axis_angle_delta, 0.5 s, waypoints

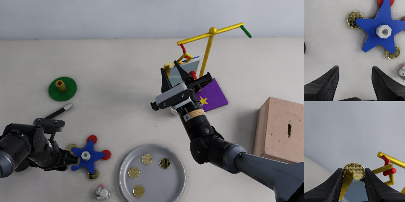R 407 -36 270, 93 36 3, 32 -86 41, 32. L 205 278 93, 1 0 -100, -13 -99 -1, 48. Camera 2 -2 862, 47 2 -88, 2 -100 -1

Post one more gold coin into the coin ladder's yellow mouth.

right position: 0.0 0.0 0.1; rotation: -0.91 -0.38 0.17 0.5; gripper: 4.7
left gripper: 4.8
